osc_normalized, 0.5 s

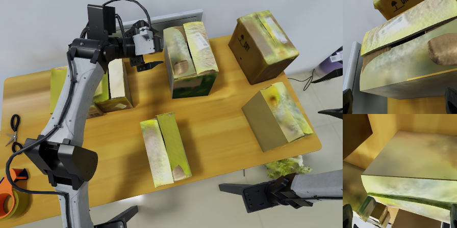R 251 -460 207, 33 39 -86, -93 -3 -37, 90. L 522 -19 221, 24 -84 -49, -87 4 -50, 90. Camera 120 26 709, 33 -8 -94, -22 -97 0

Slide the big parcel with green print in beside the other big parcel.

[0.000, 0.000, 0.000, 0.000, 0.000, 0.000, -0.84, 0.012, 0.062, -0.139, 0.024, 0.020, 0.033, -0.83]
